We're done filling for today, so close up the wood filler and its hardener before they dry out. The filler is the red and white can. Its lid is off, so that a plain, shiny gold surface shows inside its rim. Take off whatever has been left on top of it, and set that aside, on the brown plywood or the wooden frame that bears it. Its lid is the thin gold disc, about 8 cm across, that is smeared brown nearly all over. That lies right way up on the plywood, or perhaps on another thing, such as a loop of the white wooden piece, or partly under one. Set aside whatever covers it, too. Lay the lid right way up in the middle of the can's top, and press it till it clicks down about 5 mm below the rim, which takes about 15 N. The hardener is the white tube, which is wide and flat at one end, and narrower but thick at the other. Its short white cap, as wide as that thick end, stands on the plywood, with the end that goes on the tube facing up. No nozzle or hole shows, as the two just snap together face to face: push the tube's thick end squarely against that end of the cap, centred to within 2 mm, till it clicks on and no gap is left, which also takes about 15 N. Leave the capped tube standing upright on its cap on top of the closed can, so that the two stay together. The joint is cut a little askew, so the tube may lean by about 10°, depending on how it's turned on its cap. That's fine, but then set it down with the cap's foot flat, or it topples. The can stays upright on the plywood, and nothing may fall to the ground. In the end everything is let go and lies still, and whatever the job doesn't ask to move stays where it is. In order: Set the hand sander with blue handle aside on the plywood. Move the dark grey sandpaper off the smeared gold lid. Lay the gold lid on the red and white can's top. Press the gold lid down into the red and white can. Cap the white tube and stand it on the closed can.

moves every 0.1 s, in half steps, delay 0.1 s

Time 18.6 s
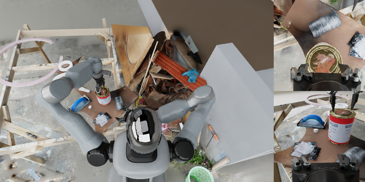C557 R467775383424551541548501588076e605699375 L439761421500600501479501402081e409649345

L500488500500500500460
L502492501500500500460
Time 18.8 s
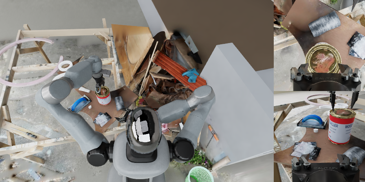C557 R467775383424551541548501588076e605699375 L439760421500600501479501402076e409649344

L502498501500500500464
L502500501500500500482
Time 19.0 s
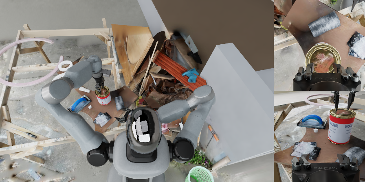C557 R467775383424551541548501588076e605699375 L439760421500600500479500402046e410648344

L500504500500500500493
L500508500
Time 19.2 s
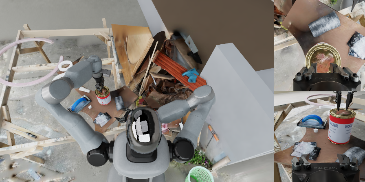C557 R467775383424551541548501588076e605699375 L439760421500600501479501402035e410648344

L500512500
L499514497
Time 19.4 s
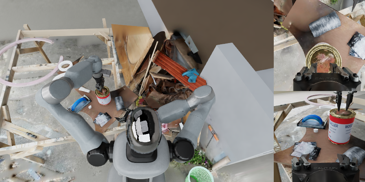C557 R467775383424551541548501588076e605699375 L439760422500600501479501402034e410649344

L498514495
L496514494
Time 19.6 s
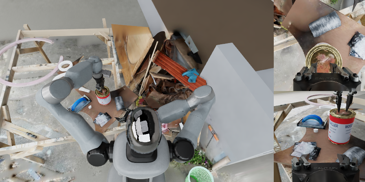C557 R467775383424551541548501588076e605699375 L439761422500600501479501402034e409649345

L497516492
L496518489
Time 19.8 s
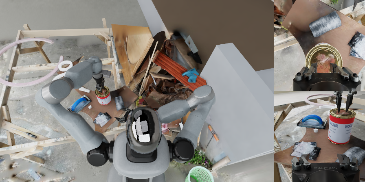C557 R467775383424551541548501588076e605699375 L439762422501600501479501402034e409649344

L497514492
L497506497
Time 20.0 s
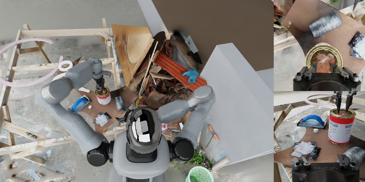C557 R467775383424551541548501588076e605699375 L439762421501600502479502402034e409649344

hold
hold
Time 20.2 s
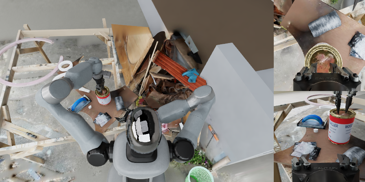C557 R467775383424551541548501588076e605699375 L439763421501600501479501402034e409649345

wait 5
L498480499
L498458499
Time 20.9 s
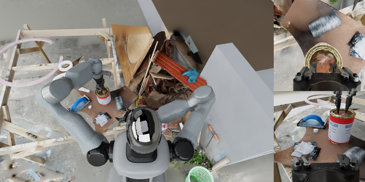C557 R467775383424551541548501588076e605699375 L439763421500600500479500402034e409649345

L481452518500504496517
L463460530499508488517
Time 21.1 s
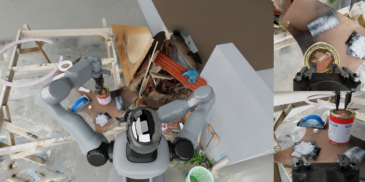C557 R467775383424551541548501588076e605699375 L438759421501600499478499402037e409649344

L428480545498508484512
L408492556497510481500
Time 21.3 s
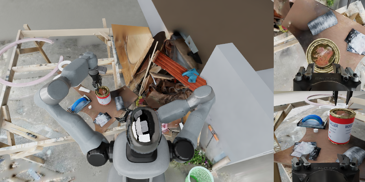C557 R467775383424551541548501588076e605699375 L433756423505600497474499403049e407651344

L396502562496510479500
L399502567497510477500
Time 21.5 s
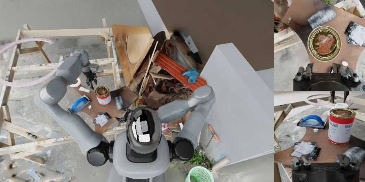C557 R467775383424551541548501588076e605699375 L423757428512599493469498405051e404657348

L401522566499506482500e502574564
L404538565502504486500e516586573
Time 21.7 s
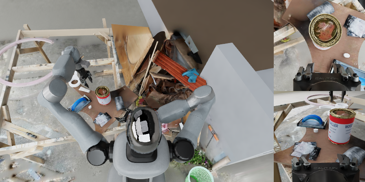C557 R467775383424551541548501588076e605699375 L413759434520597490464498407051e402665354

L422566549501504492500
L437584540
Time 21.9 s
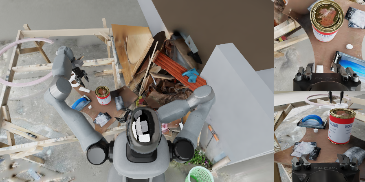C557 R467775383424551541548501588076e605699375 L404765438525596489462499408051e404674361

L464578528
L474566524
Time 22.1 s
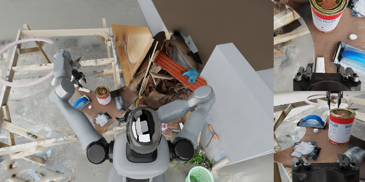C557 R467775383424551541548501588076e605699375 L399775441525596489461499408051e404683366

L485544520
L489530515
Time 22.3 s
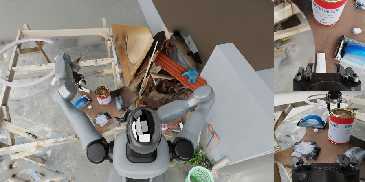C557 R467775383424551541548501588076e605699375 L396782442525596489462499408051e405689368

L498508514
L502498510
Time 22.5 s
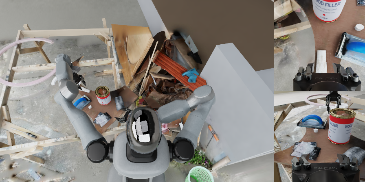C557 R467775383424551541548501588076e605699375 L395785443525596489462499408051e406692369

L503492508
L504494506
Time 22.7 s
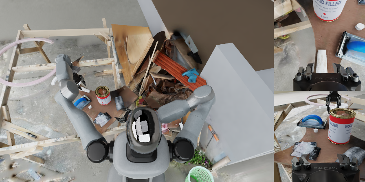C557 R467775383424551541548501588076e605699375 L395785443525596489462500408051e406692369

L504494506
L504494506
L504494506
L505494504
L505494504
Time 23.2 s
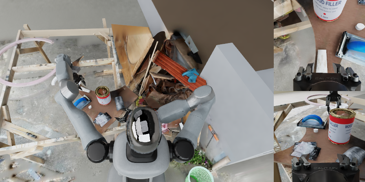C557 R467775383424551541548501588076e605699375 L395785444525596490462500408051e406692369

L503496503e501506503
L499496502e501508503
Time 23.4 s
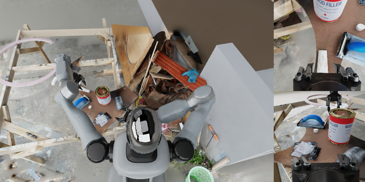C557 R467775383424551541548501588076e605699375 L395785444525596490462500408051e406692369

L499498502
Le503508503
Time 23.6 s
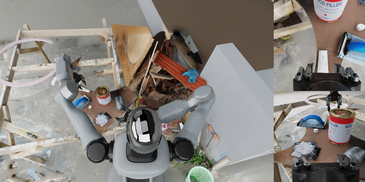C557 R467775383424551541548501588076e605699375 L396785444525596490462500408051e406692369

hold
hold
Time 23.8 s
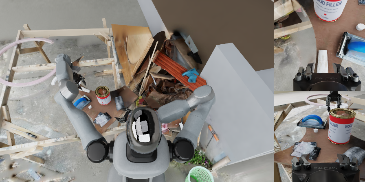C557 R467775383424551541548501588076e605699375 L395785444525596490462500408051e406692369

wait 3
L506516501498500499495
L512534499498500499495
L512542497500502500494
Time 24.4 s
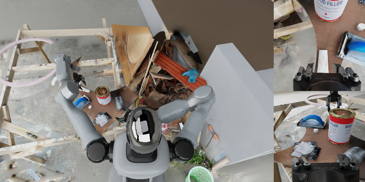C557 R467775383424551541548501588076e605699375 L396787444526596490462500407049e406693370

L511536496
L509526495
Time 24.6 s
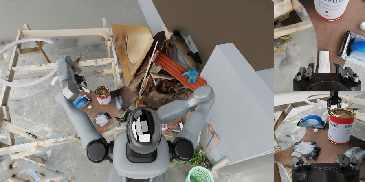C557 R467775383424551541548501588076e605699375 L397791444525596490462501408045e406694370

L504516495
L503508499500500500495
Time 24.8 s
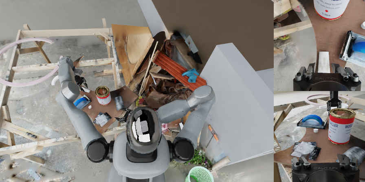C557 R467775383424551541548501588076e605699375 L398793444526596490461501408044e406695370

L503506499500500500495
L501504498498500499472
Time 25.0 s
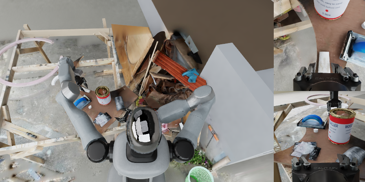C557 R467775383424551541548501588076e605699375 L398793444526596490461501408042e406695370

L501504498498500499474
L502502501500500500483e493502495
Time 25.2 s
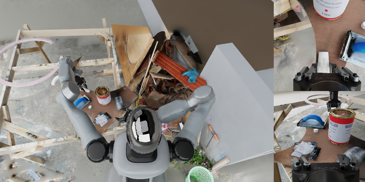C557 R467775383424551541548501588076e605699375 L398794443526596489461500408031e406695370

L502502501502500501485e493500495
L503502499501498498485
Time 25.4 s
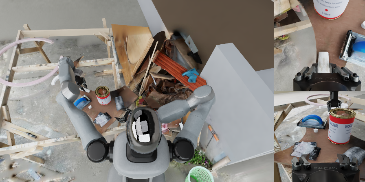C557 R467775383424551541548501588076e605699375 L398794444525596489461500408030e406696370

L503502499500500500485
hold
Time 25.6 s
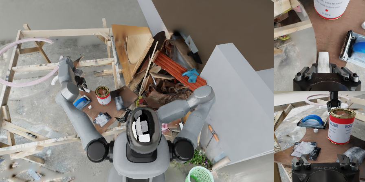C557 R467775383424551541548501588076e605699375 L398794444526596490462501408030e405695370

hold
hold
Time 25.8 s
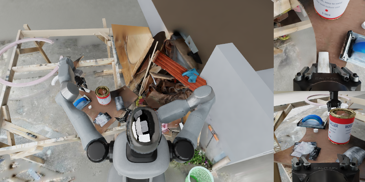C557 R467775383424551541548501588076e605699375 L398794444526596490461501408030e405695369

hold
L501480498502500501490
L501458498503498503490
L504440491523496517490
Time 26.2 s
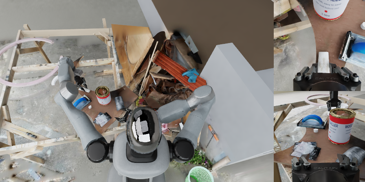C557 R467775383424551541548501588076e605699375 L398791443525596491462501408030e404691368

L510440478539496530490
L525448443546508534490e430358340
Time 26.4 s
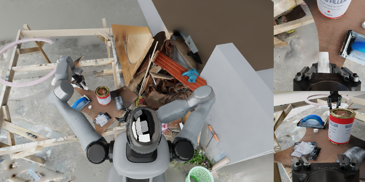C557 R467775383424551541548501588076e605699375 L395784445516599503465508407030e401680360

L537480440532514523490e448424381
L547482433538518523490e448452370
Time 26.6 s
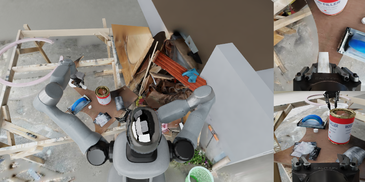C557 R467775383424551541548501588076e605699375 L395778442503598518461518410030e395667346

L538474429556530531490
L555484410560544528490
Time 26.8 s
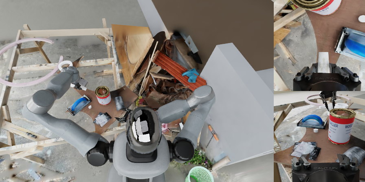C557 R467775383424551541548501588076e605699375 L396774438493593537452529417030e389663331

L558506403553552523490
L553508414552556521490
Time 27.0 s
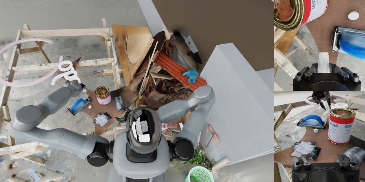C557 R467775383424551541548501588076e605699375 L399771430490580559435540436030e382664313

L534512443529532508490
L526516446528536510490
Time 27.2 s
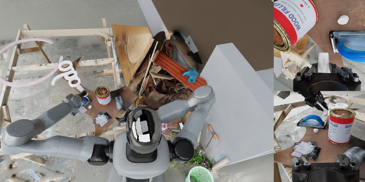C557 R467775383424551541548501588076e605699375 L403772423497568573422544456030e379666301

L520496454552556521490
L516522433549562522490
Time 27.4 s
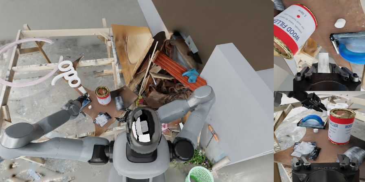C557 R467775383424551541548501588076e605699375 L407770419508555583413545478030e380665298

L509522445550566524490
L494526460547562523490
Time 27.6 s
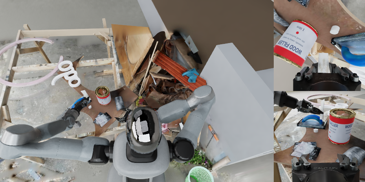C557 R467775383424551541548501588076e605699375 L411771413527539588408538511030e379667298

L488526468544558524490e459600489
L485518480539548521490e466602472
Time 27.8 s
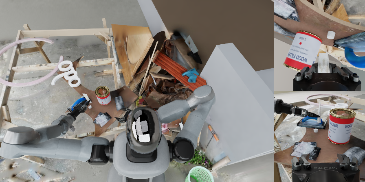C557 R467775383424551541548501588076e605699375 L413773408546526585412527539030e375676298

L483516488530536516490
L485516495519522511490
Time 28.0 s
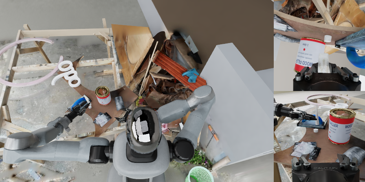C557 R467775383424551541548501588076e605699375 L413775405559519579419515557030e372686296

L487522501511510505490
L493512501505504502490
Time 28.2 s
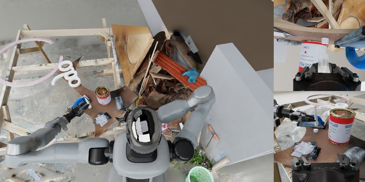C557 R467775383424551541548501588076e605699375 L412777405564516575423509564030e370694293

L495506502
L496498505
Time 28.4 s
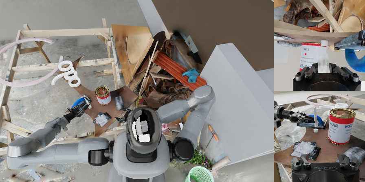C557 R467775383424551541548501588076e605699375 L412778404565515575424508565030e370696292

L497498503
L497498503
L497498503
L497498503
L497498503
L497498503
L497498503
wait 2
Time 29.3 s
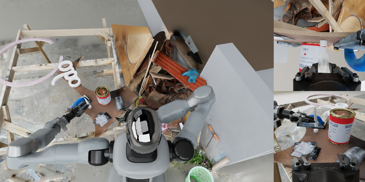C557 R467775383424551541548501588076e605699375 L411778405565515575424507564030e370696292

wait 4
L499506497
L497512492
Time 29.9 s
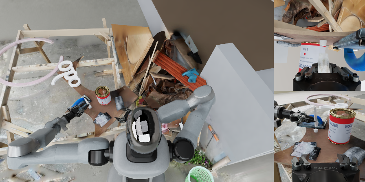C557 R467775383424551541548501588076e605699375 L411778405564515575424507564030e370697292

L500518489
L501518494
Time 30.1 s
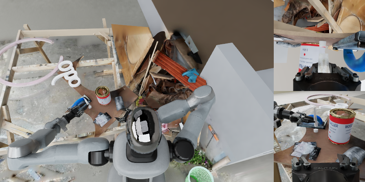C557 R467775383424551541548501588076e605699375 L410779404564515575424507564030e370698292

L502514496
L503512497
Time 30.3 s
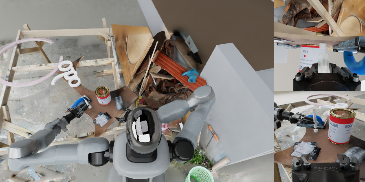C557 R467775383424551541548501588076e605699375 L410780404564515575424507564030e370699291

L503510497
L501508498
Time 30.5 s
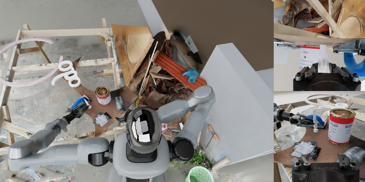C557 R467775383424551541548501588076e605699375 L411781404565515575424507564030e370700291

L499510497
L502510496
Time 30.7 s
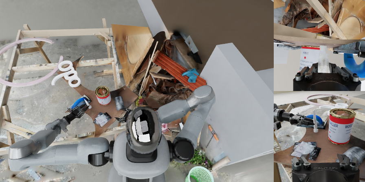C557 R467775383424551541548501588076e605699375 L411782404564515575424507564030e370700291

L503514493
L503518493
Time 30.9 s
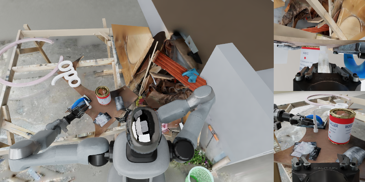C557 R467775383424551541548501588076e605699375 L411782404565514575424507564030e370701291

L502522490
L503526488
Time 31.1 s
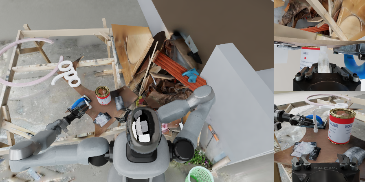C557 R467775383424551541548501588076e605699375 L411782404564514575424506564030e370702290

L502528486
L502530486494500499490
